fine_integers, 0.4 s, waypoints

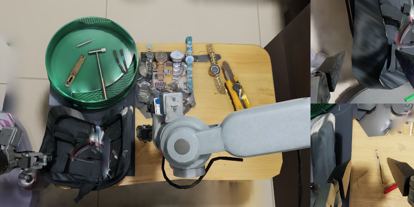R 290 -70 63, 23 13 -96, 11 -99 -11, 52. L 226 209 39, 20 -44 -88, -14 -90 42, 70. Camera 153 1 914, 24 -10 -97, -1 -100 9
28959,-7014,6258,-29918,-1472,-3612,5237,22563,20925,3893,26735,-1265,3106,6997

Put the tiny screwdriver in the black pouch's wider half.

28004,-8126,5604,-30680,-3241,-2392,2655,22224,23169,8812,26770,-1396,3091,6978
